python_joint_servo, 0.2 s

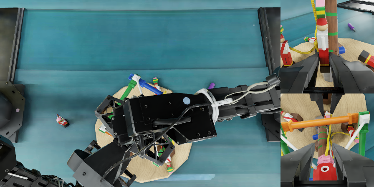R joints 12 29 -44 0 101 -41, -98 25 247, 1 6 -100, 62 79 5, 24. L joints -40 39 20 -88 -92 33, -93 38 91, 76 -65 2, -65 -76 -5, 11. Camera -160 12 775, 28 -1 -96, 0 -100 1
right.servo_j([0.206, 0.512, -0.772, -0.006, 1.763, -0.709])
right.gripper.move(0.024)
left.servo_j([-0.702, 0.678, 0.355, -1.544, -1.601, 0.580])
left.gripper.move(0.011)

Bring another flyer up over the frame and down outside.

right.gripper.move(0.025)
left.servo_j([-0.665, 0.703, 0.303, -1.495, -1.663, 0.615])
left.gripper.move(0.000)
